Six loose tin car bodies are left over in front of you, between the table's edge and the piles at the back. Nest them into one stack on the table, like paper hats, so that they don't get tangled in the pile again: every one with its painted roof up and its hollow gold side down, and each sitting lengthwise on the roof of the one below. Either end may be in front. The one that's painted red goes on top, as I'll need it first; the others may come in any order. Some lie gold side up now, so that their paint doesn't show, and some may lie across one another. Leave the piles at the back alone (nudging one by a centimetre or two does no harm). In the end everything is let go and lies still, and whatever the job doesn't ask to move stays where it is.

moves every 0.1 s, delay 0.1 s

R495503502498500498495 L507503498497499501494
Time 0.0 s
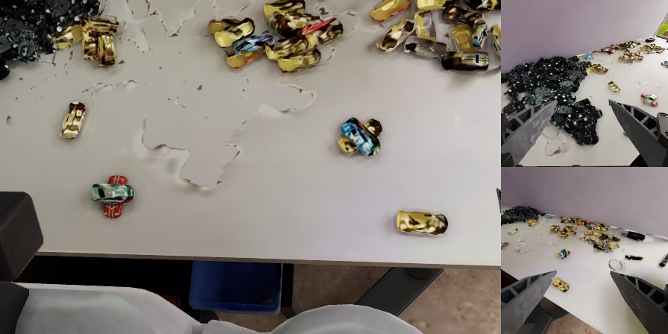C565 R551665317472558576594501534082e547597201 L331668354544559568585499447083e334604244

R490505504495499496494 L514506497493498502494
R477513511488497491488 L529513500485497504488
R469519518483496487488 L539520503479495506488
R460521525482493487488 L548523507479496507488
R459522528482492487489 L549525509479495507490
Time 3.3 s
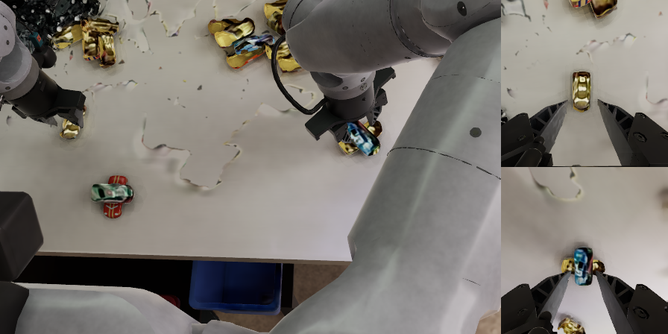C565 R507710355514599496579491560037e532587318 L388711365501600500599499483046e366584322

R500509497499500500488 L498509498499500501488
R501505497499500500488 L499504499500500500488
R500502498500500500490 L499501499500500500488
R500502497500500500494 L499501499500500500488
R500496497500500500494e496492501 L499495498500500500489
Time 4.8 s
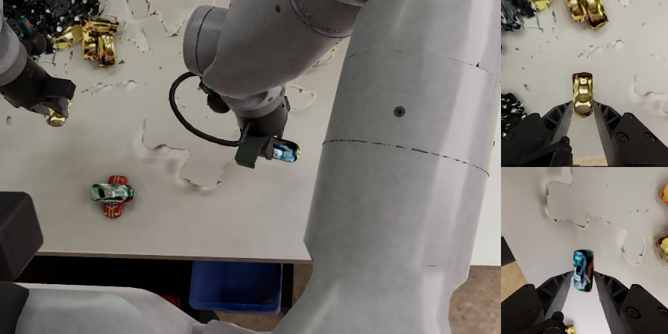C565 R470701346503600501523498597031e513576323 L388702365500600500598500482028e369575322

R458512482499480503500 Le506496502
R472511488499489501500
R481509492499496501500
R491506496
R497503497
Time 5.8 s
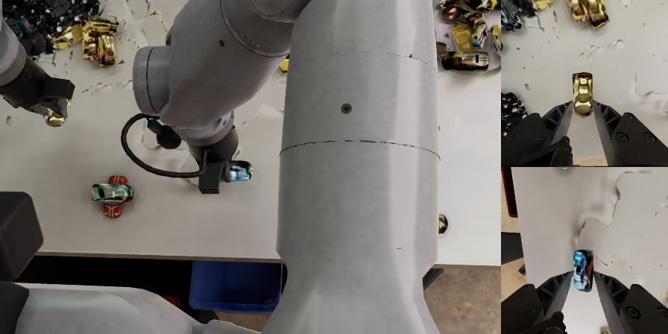C565 R457705341500600500506500600031e503580325 L387702365500600500598500482028e370574323

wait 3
R501506500
R501513500
R502517501
R502517500
R502514500 L506496498500501498500
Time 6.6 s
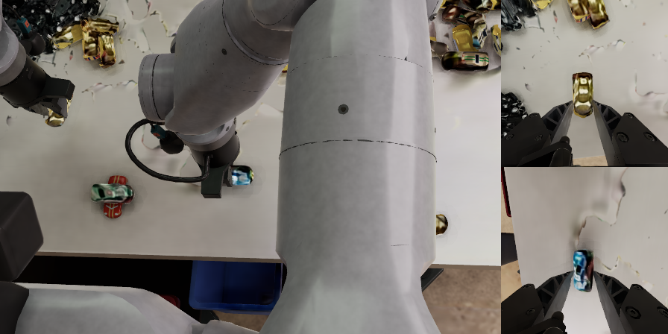C565 R457710341499600500506500600031e503583326 L387702365500600500598500482028e370574322

R501512500 L512492497500502495500
R501507501 L525483494500509485500
R501503500 L535476492500514476500e480492486
R501503500501500499517 L539470491503516470500e474496482
R501502500501500499516 L539468491505517469500
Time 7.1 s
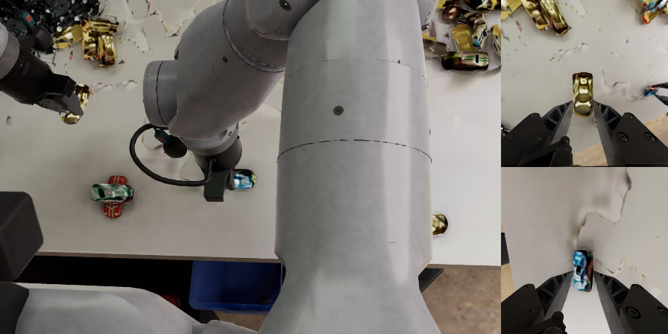C565 R457713342500600500506500600033e502586326 L400694362526597498591475466028e364572318

R501495498500500499511 L541466490507516468500
R501488495 L542465491509516467500
R503477501500502505500 L542466490511514467500
R505470506501504511500 L541467490512513467500
R511464509501508522500 L543466488513511467500
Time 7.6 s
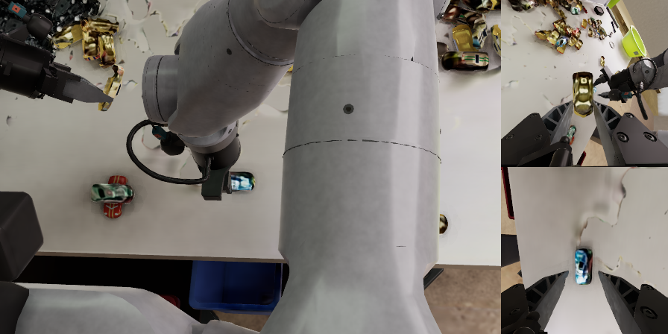C565 R457707341495600500507500600045e507582324 L422676357575566496549440437028e354576312

R513459510500510531500 L544467489514509467500
R519455511498512534500 L547466487515507467500
R519454511497513534500e579503459 L549466487516505467500
R519453512496512534500e569512456 L548470487514503473500e516519516
R517453512495511535500 L547475488510502478500e522512519
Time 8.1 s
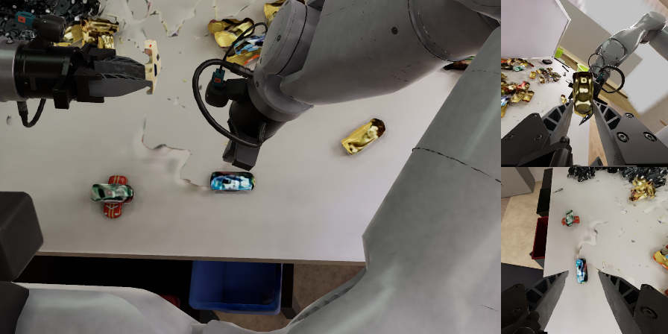C565 R461686344443582502519511598045e540577312 L446656352599514495503447415028e353588313

R518454513494510534500 L535484489505502489500
R517454512493510534500 L523492492501502497500
R515453512493508534500 L511494497
R513454511492506534500 L505496500e512488508
R509457510492504531500 L501499500e514487509
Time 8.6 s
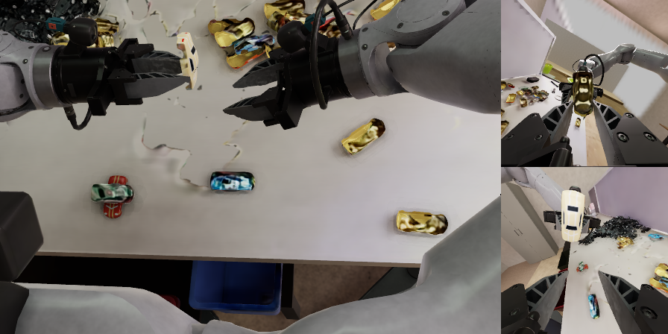C565 R466660348405531505516535592045e557586297 L458650349600499494494453412028e360589318

R505461509492503528500 L500502498
R501472506496501516500
R498484504499500505500
R498490502 Le509493505
R499494501 Le509493505
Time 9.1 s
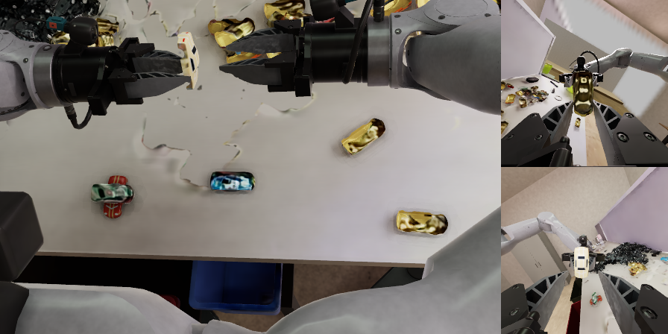C565 R468644352400501506506546588045e558593296 L459650349600499494494453412028e363586320

L500502498
hold
hold
hold
hold
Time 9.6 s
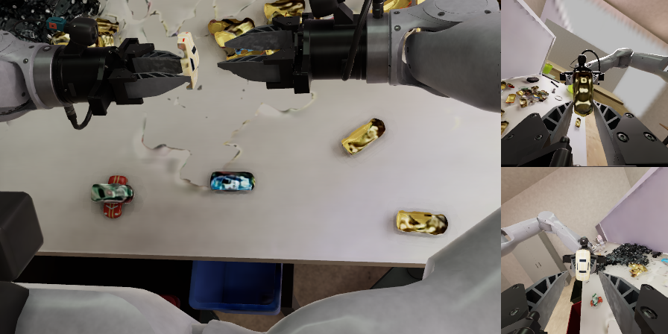C565 R468643352400500506506546588045e558592296 L458650348600500493494453412028e365585321

hold
hold
hold
R493500500
R486500500
R479499499
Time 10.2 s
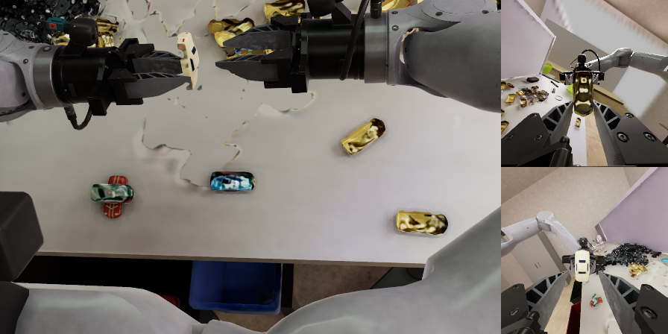C565 R466644352400501507506546588045e557592297 L458650348600500493494453412028e365585322

R476499498
R479499498500500501494
R483500499499500501494
R490501499500499500488
R495501499500499500488
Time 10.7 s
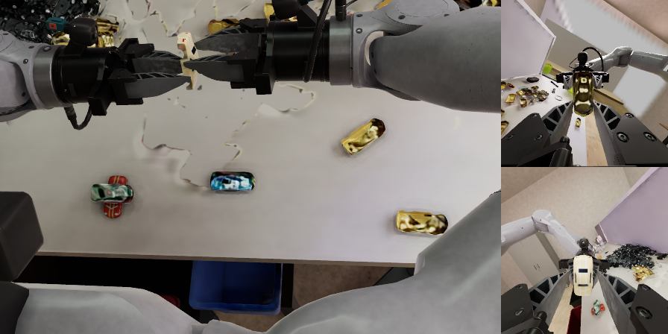C565 R457643352400500507506547588037e555592300 L458650348600500493494453412028e365585322

R499501499500500500488
R500500500500500500489
R500500500500500500491
R500501499500500500494
R500500500500500500494
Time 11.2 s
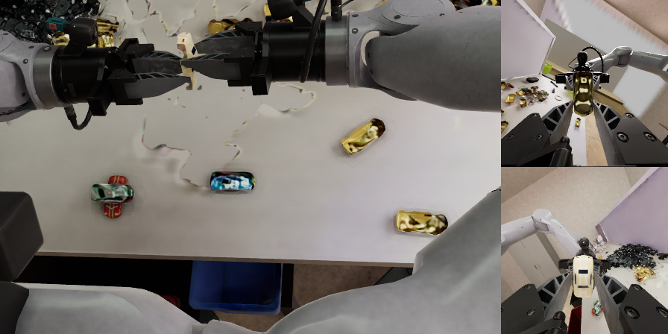C565 R457643352400500507506547588030e555592300 L458650348600500493494453412028e365585322

R500500500500500500504 L500500501499499500518
L501500501500499500518
L500500499500500500512
Le509493504
R506503499 L493500499e507492503
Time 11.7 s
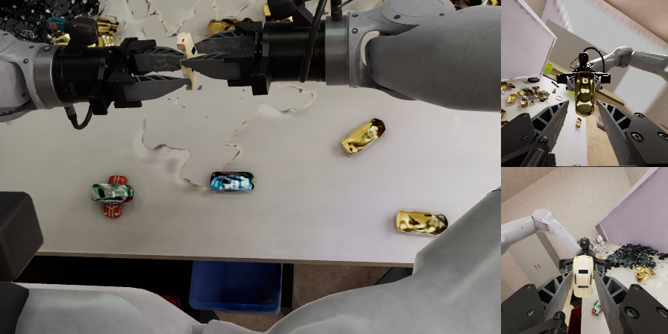C565 R457643352400500507506547588030e555592300 L458650349600499494495453412044e365585322

R513506498500500499500 L487501499
R520523496504500485500 L472508500502499506500
R523538494507500472500 L460517500505499511500
R519539495509498467500 L457527497510499521500
R515539494509496465500 L458536494513500530500
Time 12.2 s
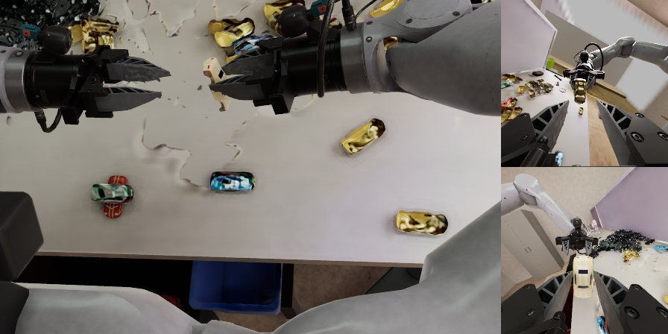C565 R464656349404526506516538591030e557587297 L447656347599513493499457410044e365578320

R510540493508494464500 L463534491514503532500
R506540492508493463500 L466534490513504533500
R503541492507491463500 L469535489512505534500
R502541490505489464500e467483530 L470535488512506534500e542467501
R501542490504488463500e456490536 L472535488511508534500e544476501
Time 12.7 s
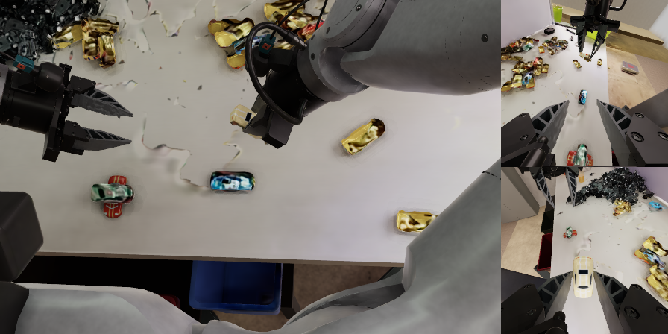C565 R471681346446584504523510597030e546575305 L427678343570572499511488401044e382558320

R498542489503488464500 L474533488509508533500
R497540487500487466500 L474534487508510533500
R499538489499488468500 L474535486507510534500
R498529493500492480500 L476533486504509530500
R497521493500495491500 L480530485502509526500e543517506
